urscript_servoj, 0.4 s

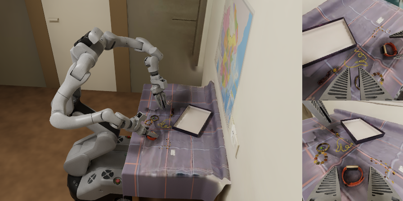R joints -87 -36 14 -138 13 -45 38, 394 -170 50, 53 52 -67, 69 -72 0, 92. L joints -10 49 67 -120 -126 66 58, 451 33 119, 27 -27 -92, -70 -71 0, 24. Camera 539 -1547 1255, -9 82 -56, 99 11 0
servoj([-1.5260, -0.6274, 0.2426, -2.4044, 0.2244, -0.7879, 0.6609]) # right
rq_move(60) # right
servoj([-0.1793, 0.8495, 1.1687, -2.0857, -2.1989, 1.1548, 1.0195]) # left
rq_move(204) # left

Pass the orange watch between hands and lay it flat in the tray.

servoj([-1.5249, -0.6267, 0.2305, -2.3933, 0.2178, -0.7756, 0.6551]) # right
rq_move(58) # right
servoj([-0.1981, 0.8467, 1.1775, -2.0788, -2.2033, 1.1459, 1.0176]) # left
